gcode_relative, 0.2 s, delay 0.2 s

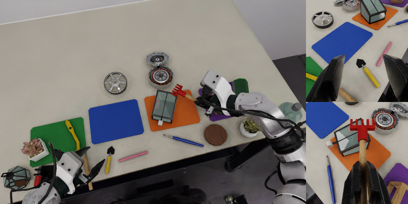R 356 -140 135, 56 56 -62, 72 -70 1, 9. L 261 186 107, 62 -67 -41, -75 -66 -6, 53. Camera 68 60 712, 47 -10 -88, -20 -98 0

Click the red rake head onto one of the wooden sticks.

T1 G91 G1 X6.9 Y-4.2 Z-2.2 A0.6 B0.2 C-5.5 S0.0
T2 G91 G1 X-9.8 Y26.3 Z-2.3 A-2.0 B-1.5 C5.1 S52.1
